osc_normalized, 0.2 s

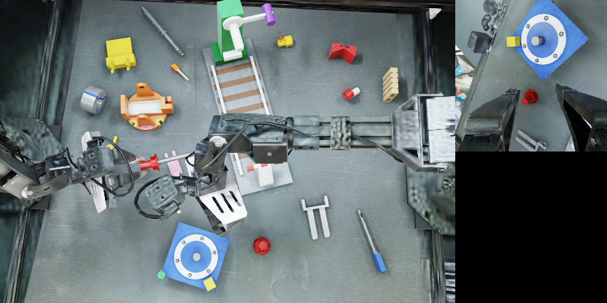R -113 26 140, -53 5 -85, 76 48 -44, 39. L -1 183 69, 29 -81 -50, 95 31 4, 16. Camera -184 7 948, 25 1 -97, 5 -100 1

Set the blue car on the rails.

[-0.025, 0.015, -0.010, 0.108, -0.025, 0.187, -0.20, 0.000, 0.000, 0.000, 0.000, 0.000, 0.000, 1.00]
